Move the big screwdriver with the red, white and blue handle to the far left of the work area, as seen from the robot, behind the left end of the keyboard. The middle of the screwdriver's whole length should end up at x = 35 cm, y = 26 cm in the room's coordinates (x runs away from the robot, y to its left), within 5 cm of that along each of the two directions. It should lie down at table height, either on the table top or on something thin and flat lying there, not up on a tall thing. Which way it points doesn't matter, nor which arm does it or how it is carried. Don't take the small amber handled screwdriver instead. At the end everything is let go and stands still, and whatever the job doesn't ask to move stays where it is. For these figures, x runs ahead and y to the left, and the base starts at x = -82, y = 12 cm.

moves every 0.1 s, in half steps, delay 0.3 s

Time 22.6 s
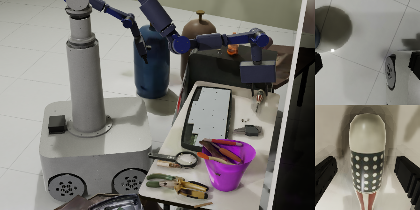C532 R613774707517598494594482472053e518703682 L482832905531595502511498401082e381723899 E444550

R483422500
R476432498
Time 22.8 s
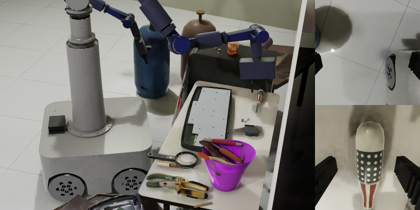C532 R612768708517598495594482472053e518702681 L482832905531595502511498401082e381723899 E444550

R475446497
R476458498
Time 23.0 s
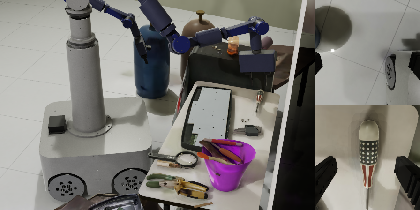C532 R610759708517598495594482472053e518702679 L482832905531595502511498401082e381723899 E444550

R486480500
R497496500
